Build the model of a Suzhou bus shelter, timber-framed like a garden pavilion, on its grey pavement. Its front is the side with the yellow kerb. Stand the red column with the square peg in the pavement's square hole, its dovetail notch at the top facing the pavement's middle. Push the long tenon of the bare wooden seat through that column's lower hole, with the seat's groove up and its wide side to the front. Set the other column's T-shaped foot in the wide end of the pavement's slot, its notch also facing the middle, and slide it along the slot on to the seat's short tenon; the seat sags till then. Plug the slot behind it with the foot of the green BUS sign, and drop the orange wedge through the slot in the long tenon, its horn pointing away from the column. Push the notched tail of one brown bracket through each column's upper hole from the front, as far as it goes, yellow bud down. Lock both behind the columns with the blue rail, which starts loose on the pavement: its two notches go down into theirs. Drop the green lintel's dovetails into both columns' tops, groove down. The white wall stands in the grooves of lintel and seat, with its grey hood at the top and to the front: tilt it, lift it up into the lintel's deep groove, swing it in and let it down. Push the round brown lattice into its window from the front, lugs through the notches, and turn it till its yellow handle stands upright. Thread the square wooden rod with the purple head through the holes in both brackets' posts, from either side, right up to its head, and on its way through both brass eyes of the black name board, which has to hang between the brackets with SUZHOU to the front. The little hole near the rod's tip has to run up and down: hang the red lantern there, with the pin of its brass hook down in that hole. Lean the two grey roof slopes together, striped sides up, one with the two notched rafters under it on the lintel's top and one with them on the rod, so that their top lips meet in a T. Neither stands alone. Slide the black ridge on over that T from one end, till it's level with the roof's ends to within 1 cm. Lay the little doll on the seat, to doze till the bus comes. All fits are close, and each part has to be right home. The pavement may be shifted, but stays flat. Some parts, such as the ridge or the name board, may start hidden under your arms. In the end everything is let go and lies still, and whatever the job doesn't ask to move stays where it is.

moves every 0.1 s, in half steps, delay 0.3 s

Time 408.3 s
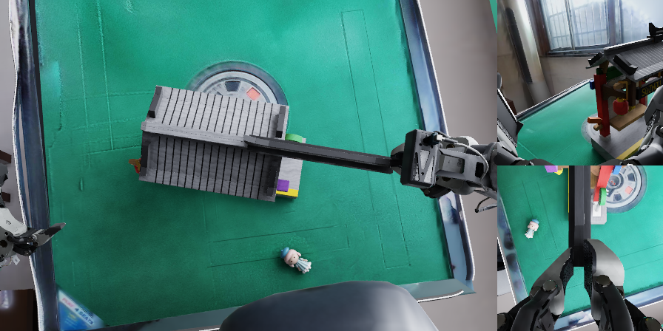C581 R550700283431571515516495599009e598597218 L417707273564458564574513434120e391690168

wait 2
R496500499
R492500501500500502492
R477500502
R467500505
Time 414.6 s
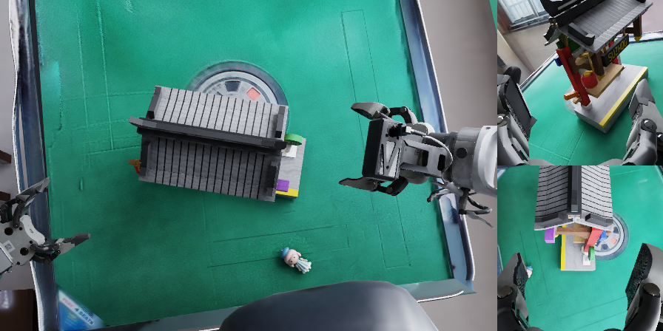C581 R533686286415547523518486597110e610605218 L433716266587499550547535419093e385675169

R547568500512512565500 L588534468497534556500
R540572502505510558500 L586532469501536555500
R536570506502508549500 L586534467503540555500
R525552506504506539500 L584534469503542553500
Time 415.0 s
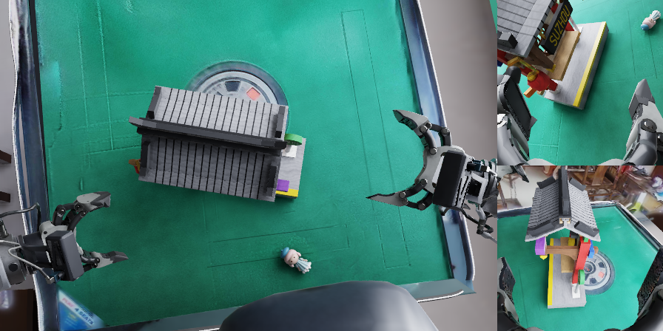C581 R543693285405501531531481593120e634635219 L451725259587541528510542410093e383663174

R525542510503508533500 L584536467505544554500
R525532510503506529500 L583542465508548552500e538424654
R524526512504504527500e466628450 L583540465508550548500e559448658
R515516508501502516500e476570474 L586540469511552542500
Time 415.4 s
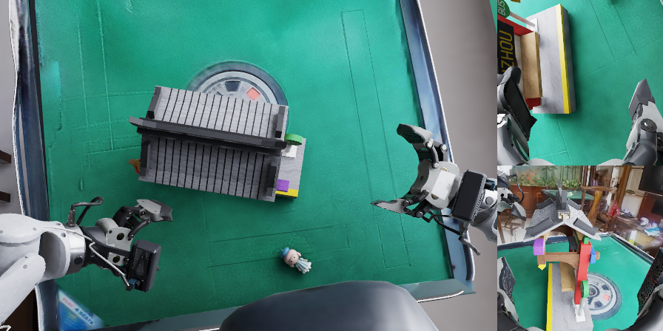C581 R548705285409473532537489592120e642676211 L469734254565575507463540416093e386646199

R507506507499504506500 L583540473514556541500
L583542475516558537500
L580542481517560533500
L580544485518560527500e636514599
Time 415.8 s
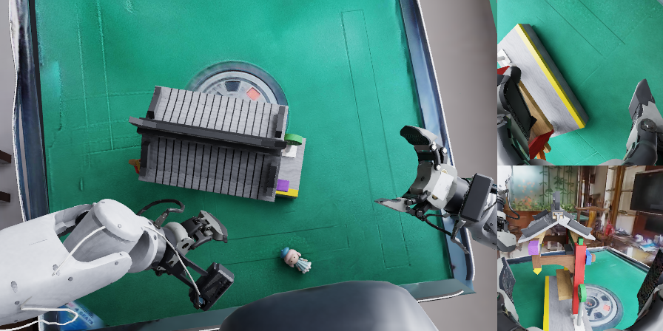C581 R550708286413464533539491592120e639692204 L483741250542591496429530437093e400637226

L579546489518562523500e637524579
L581550489517564517500
L580554495518564511500
L574558496517564507500
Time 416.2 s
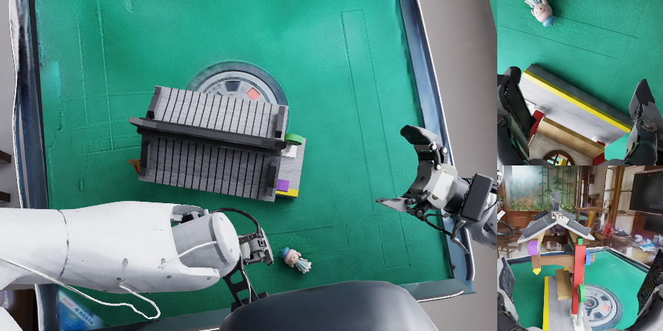C581 R550708286413464534539491592120e639692204 L501752247517598497403516483093e431637248

L571560497515564507500e623524514
L559560501511556506500e610524506
L550558504511552506500
L532540501511534510500
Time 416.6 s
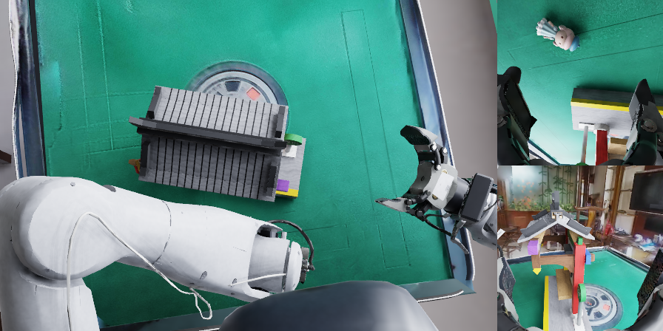C581 R550708286413464534539491592120e639692204 L515761246512599502404511526093e452642255

L521522495510520514500e549524496
L511508498505510509500e520518499
L509502495
hold
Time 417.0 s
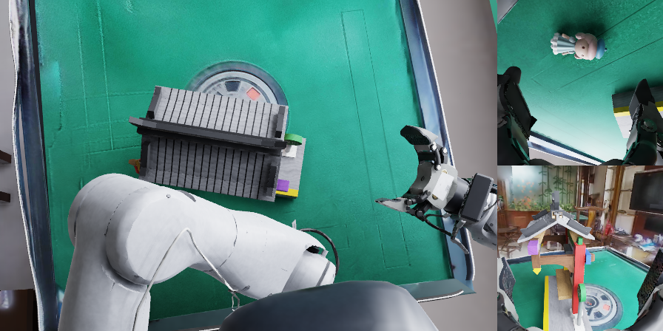C581 R550708286413464534539491592120e639692204 L522770246505600507414501552093e468646254

hold
hold
L500518502509496495500
L499534504518494491500
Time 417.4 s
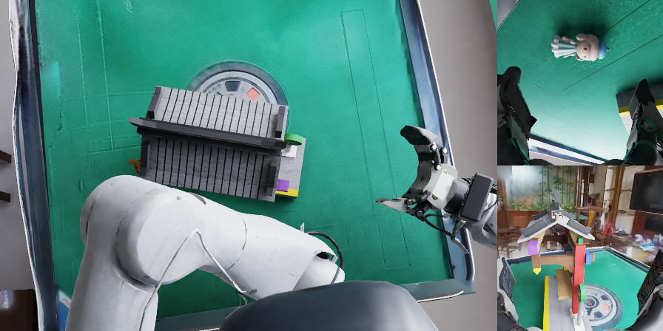C581 R550708286413464534539491592120e639692204 L523770247506599509414501552093e469649255

L493542493516496490500
L493538491514500490500
L493530493511500494500
L493526493509500495500
L495522493509500495500e489536502
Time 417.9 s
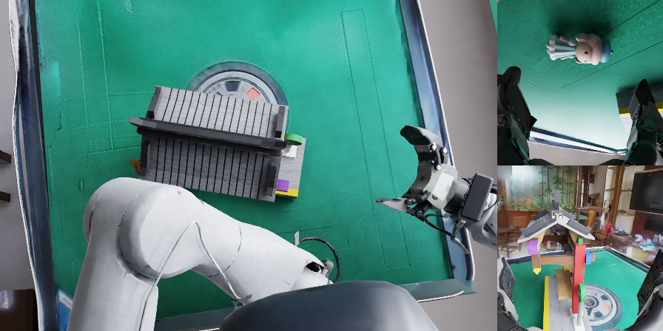C581 R550708286413464534539491592120e639692204 L523776248513597521414501550093e468655256

L495518493507500495500e490532500
L497514493
L496512497505500497500
L498514500509500495500
